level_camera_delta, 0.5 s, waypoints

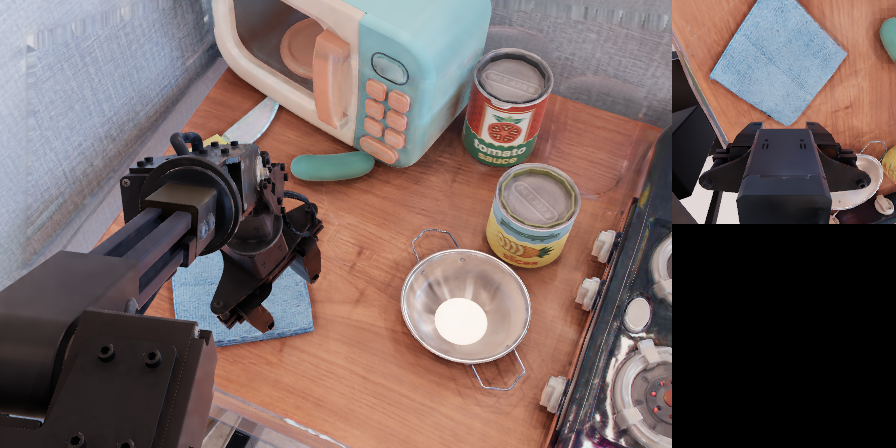R -41 527 301, 11 99 11, 65 -16 74, 43. Camera 585, 0 83 56, 100 0 0

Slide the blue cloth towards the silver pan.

R478505521492478506509
